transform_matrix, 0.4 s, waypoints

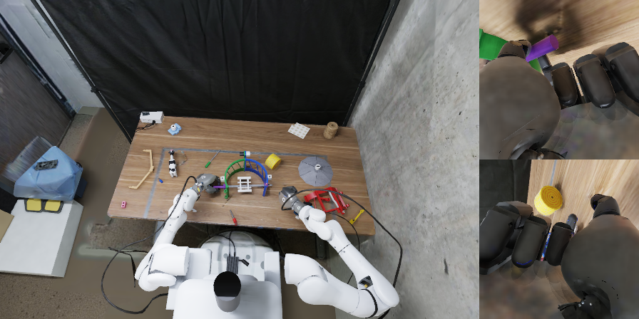R 433 -260 124, 75 -43 -50, -53 -85 -6, 31, tips -73 -143 230, -70 -182 230, -31 -138 134, -12 -143 127, 7 -146 125. L 494 127 26, 4 -39 -92, 100 8 1, 14, tips -49 158 217, -49 182 219, -18 147 127, 0 153 117, 17 159 112. Camera -125 -11 1378, 51 2 -86, 5 -100 1
right matrix: 0.396 -0.527 0.752 0.433 -0.310 -0.847 -0.431 -0.260 0.864 -0.063 -0.499 0.124; gripper: 0.031; thumb: -0.073 -0.143 0.230; index: -0.070 -0.182 0.230; middle: -0.031 -0.138 0.134; ring: -0.012 -0.143 0.127; little: 0.007 -0.146 0.125
left matrix: -0.067 0.997 0.035 0.494 0.920 0.075 -0.386 0.127 -0.387 0.006 -0.922 0.026; gripper: 0.014; thumb: -0.049 0.158 0.217; index: -0.049 0.182 0.219; middle: -0.018 0.147 0.127; ring: 0.000 0.153 0.117; little: 0.017 0.159 0.112

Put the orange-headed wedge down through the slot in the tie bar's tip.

right matrix: 0.335 -0.742 0.580 0.431 -0.450 -0.667 -0.594 -0.226 0.827 -0.062 -0.558 0.121; gripper: 0.033; index: -0.069 -0.181 0.230
left matrix: -0.082 0.996 0.042 0.494 0.918 0.092 -0.386 0.127 -0.388 0.007 -0.922 0.026; gripper: 0.000; index: -0.049 0.182 0.218
